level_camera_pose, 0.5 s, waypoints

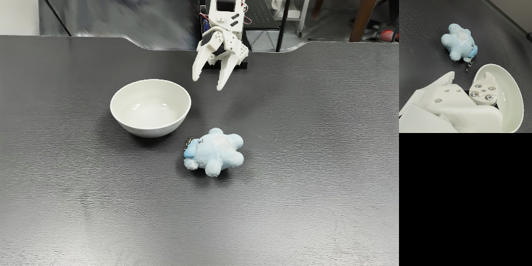R 25 333 486, -14 56 -82, -83 -52 -21, 41. Camera 416, 1 68 73, 100 -2 0
R506583372486556418417448479041

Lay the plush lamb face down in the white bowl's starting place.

R510596361492538408400492505042
